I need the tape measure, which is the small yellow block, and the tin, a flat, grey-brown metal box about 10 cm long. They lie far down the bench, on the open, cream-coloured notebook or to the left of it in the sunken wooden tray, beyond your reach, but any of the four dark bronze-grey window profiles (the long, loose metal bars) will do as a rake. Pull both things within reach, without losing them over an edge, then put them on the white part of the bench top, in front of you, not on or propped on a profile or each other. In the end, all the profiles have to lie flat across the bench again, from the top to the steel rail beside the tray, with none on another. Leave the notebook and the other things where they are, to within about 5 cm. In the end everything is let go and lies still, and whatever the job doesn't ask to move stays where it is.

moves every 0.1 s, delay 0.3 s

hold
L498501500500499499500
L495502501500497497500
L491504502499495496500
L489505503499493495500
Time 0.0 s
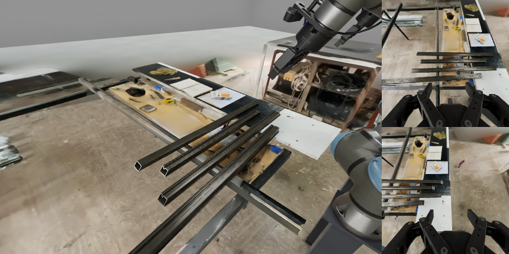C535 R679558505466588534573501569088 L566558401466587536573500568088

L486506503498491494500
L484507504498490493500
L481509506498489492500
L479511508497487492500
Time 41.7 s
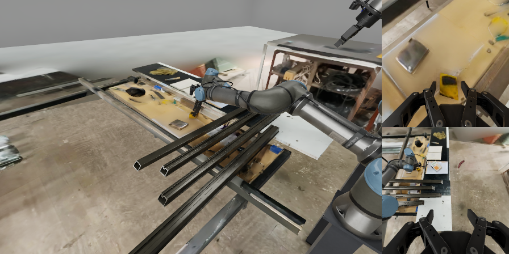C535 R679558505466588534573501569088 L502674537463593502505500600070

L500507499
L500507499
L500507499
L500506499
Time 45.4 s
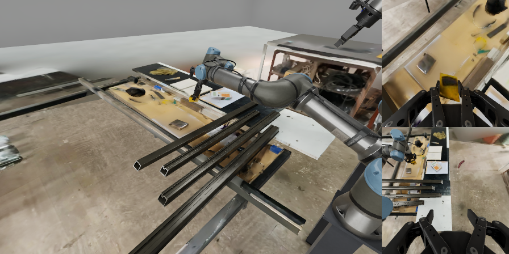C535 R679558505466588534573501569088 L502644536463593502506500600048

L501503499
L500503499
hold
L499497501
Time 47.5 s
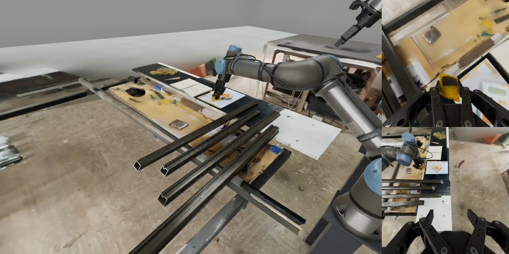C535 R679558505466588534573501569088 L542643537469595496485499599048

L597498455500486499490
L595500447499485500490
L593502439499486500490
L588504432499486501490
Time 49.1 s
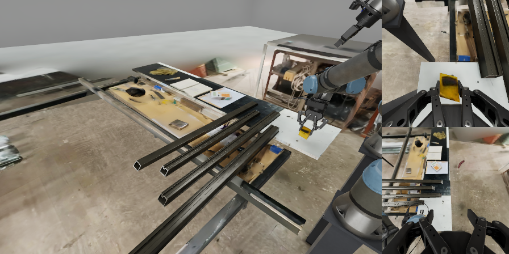C535 R679558505466588534573501569088 L647653449475593473429501571047

L501499498
hold
hold
hold
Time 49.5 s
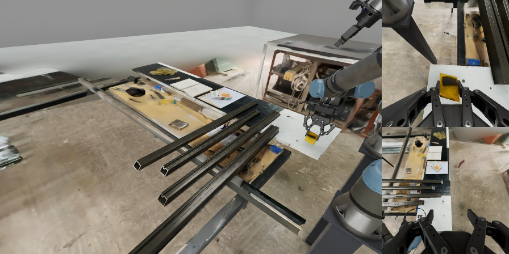C535 R679558505466588534573501569088 L651654441474593472428500569047

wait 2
L500502500
L500505500
L500507500
L500507500499499500490
L500507500
L501506500
L500505501
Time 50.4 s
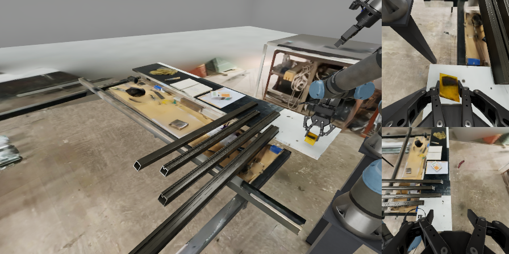C535 R679558505466588534573501569088 L651655442474593473428500569047

L500505500
L500505499
L500505499
L500505499
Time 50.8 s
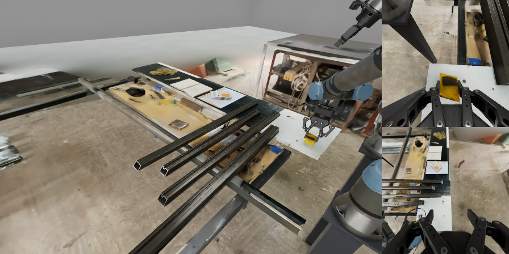C535 R679558505466588534573501569088 L651657442474593472427500568047

L500504500
L500504500
L500504500
L500504500
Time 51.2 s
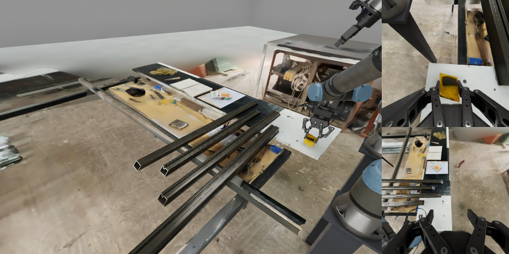C535 R679558505466588534573501569088 L651658442474593472427500568047

L501503499
L501503499
L500503499
L500504500
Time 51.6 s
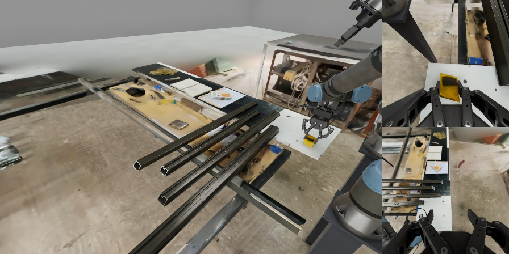C535 R679558505466588534573501569088 L651659442474593472427500568047

L500504500
L500504500
L500503499
L500502499
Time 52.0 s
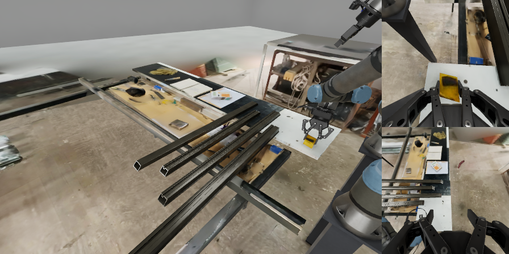C535 R679558505466588534573501569088 L651660442474593472427500568047

hold
hold
hold
L500501500500500500540
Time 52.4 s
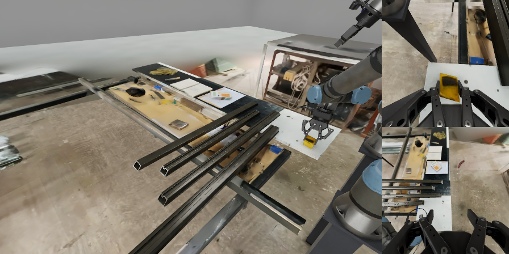C535 R679558505466588534573501569088 L651661442474593472427500568047

L500500500500500500540
L500500500500500500540
L500499500500500500534
L500492500500500500522
L500484500500500500510
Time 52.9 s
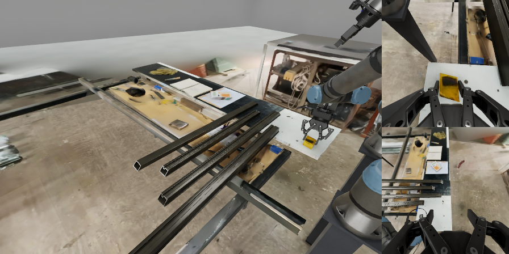C535 R679558505466588534573501569088 L651661442474593472427500568060

L500465501
L500451501
L500442502
L500442501
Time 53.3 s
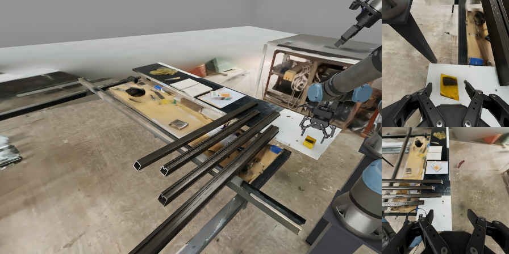C535 R679558505466588534573501569088 L651657441474592472427501568088

L500463501
L500484501
hold
hold
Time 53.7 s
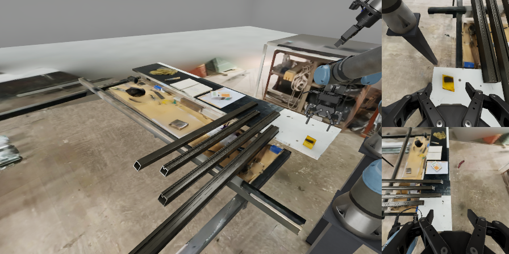C535 R679558505466588534573501569088 L651638441474592472427500568088

L499499502
L497499507500501500500
L493499515500503498500
L488499524500505497500
L483499532500506496500
L479499538500508495500
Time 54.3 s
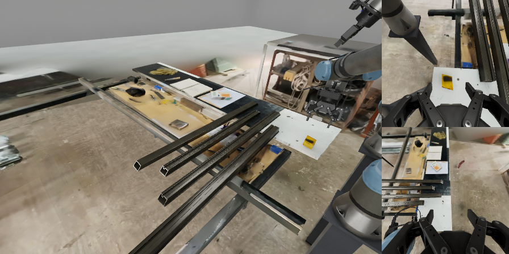C535 R679558505466588534573501569088 L650636443474593472428501569088

L474499544500509494500
L468500549501511494500
L461501553501512494500
L455503555501513494500
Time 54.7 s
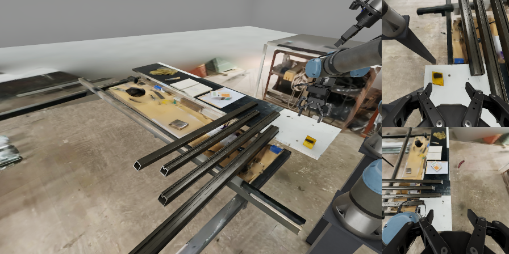C535 R679558505466588534573501569088 L644636455477594474434505575088

L448505557501514493500
L442507558502515493500
L435508557502517494500
L429510555502517495500
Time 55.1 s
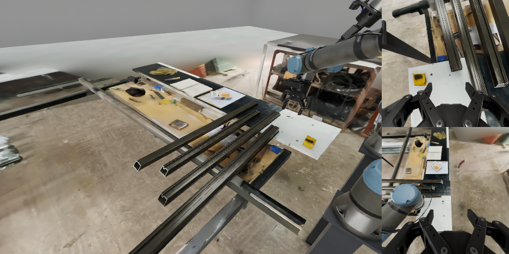C535 R679558505466588534573501569088 L629636475481596479447508584088

L423513552503518495500
L418515549503518495500
L413517544503519496500
L410519538503519497500
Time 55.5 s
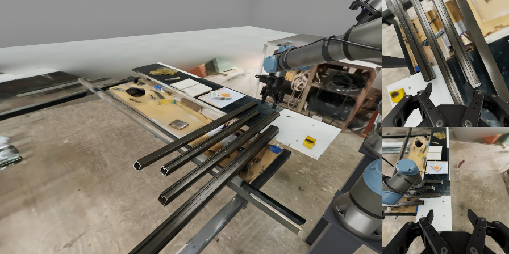C535 R679558505466588534573501569088 L604639496485598485467510594088

L407521532504519497500
L406522526504519498500
L405524520503519499500
L407525513503518500500
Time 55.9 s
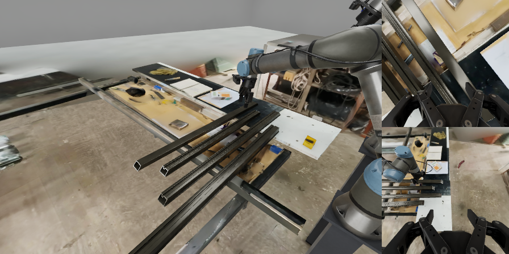C535 R679558505466588534573501569088 L572645511487599492491507599088

L409525507503518500500
L412525501503517501500
L416525496503517502500
L421525491502515502500
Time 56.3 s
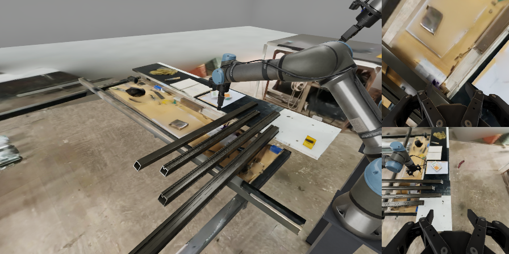C535 R679558505466588534573501569088 L537654519487599500515502599088

L428523488502514502500
L434522486501513503500
L442520485501512503500
L449518486501511503500
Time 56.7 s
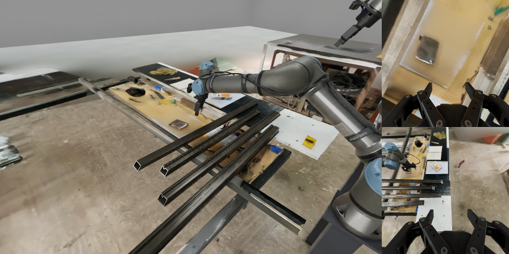C535 R679558505466588534573501569088 L507663517486599506536499593088

L458515487501509502500
L467513488501507502500
L476509491500505501500
L486506494
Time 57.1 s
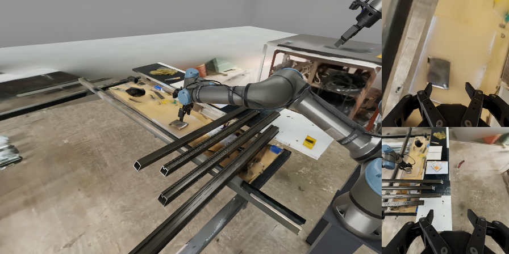C535 R679558505466588534573501569088 L485670512484598510549500587088

L494503498
hold
hold
hold
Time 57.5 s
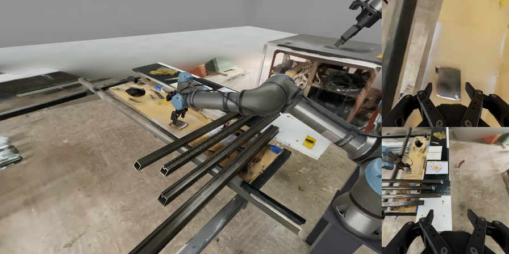C535 R679558505466588534573501569088 L477672509483598511554500584088

hold
L500502500
L500504501500501500500
L500506501
L500506501
L500506500
L500506500
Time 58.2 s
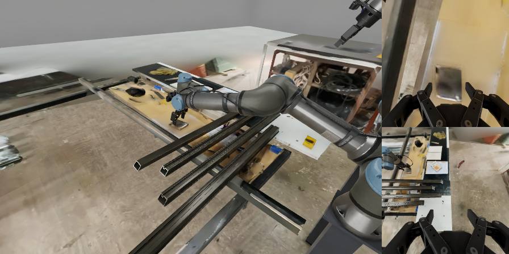C535 R679558505466588534573501569088 L477674509483598511555500584088

L501506500
L500505500
L500504500
L500504500
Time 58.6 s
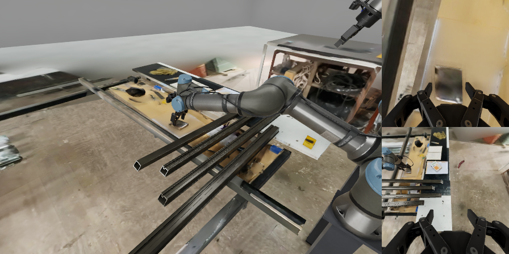C535 R679558505466588534573501569088 L477676509483598511555500583088

L500503500
L500504500
L500503500
L500504500
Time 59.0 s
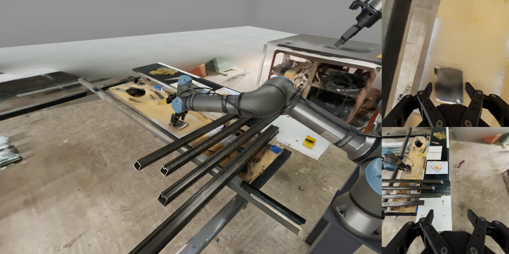C535 R679558505466588534573501569088 L477677509483598511555500583088

L500503500
L500504500
L500503500
L500503500
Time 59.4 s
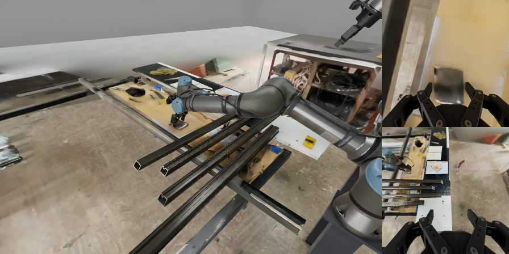C535 R679558505466588534573501569088 L477678509483598511555500583088

L500502500
L500503500
L500503500
L500503500
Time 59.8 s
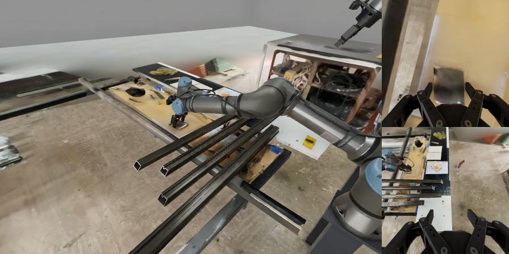C535 R679558505466588534573501569088 L477679509483598511555500583088

hold
L500501500500500500460
L500500500500501500460
L500499500500501500460
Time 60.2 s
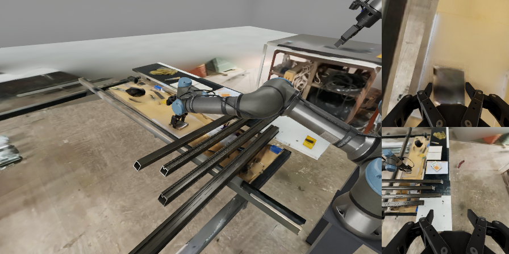C535 R679558505466588534573501569088 L477680509483598511555500583088

L500500500500500500460
L500500500500499500460
L500500500500500500460
hold
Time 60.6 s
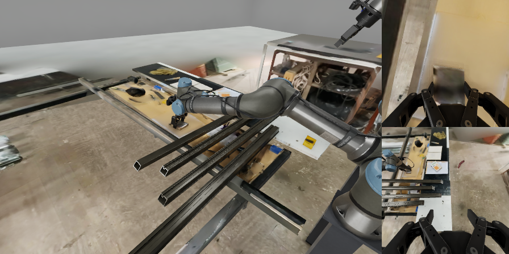C535 R679558505466588534573501569088 L477680509483598511556500583076

hold
hold
hold
hold
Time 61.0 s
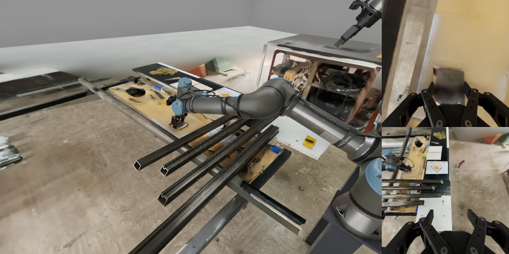C535 R679558505466588534573501569088 L477680509483598511556500583076

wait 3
L500489500
L500478500
L500455500
L499439501
L499431501
L499433501
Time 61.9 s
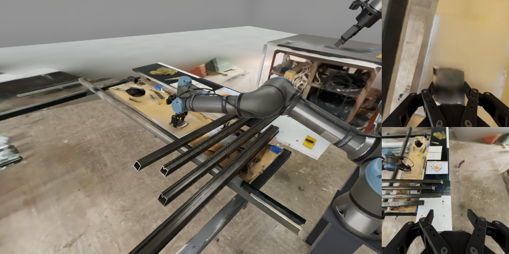C535 R679558505466588534573501569088 L477676509484598511556500583076

L499456501
L499479501
L499496500
L500497500
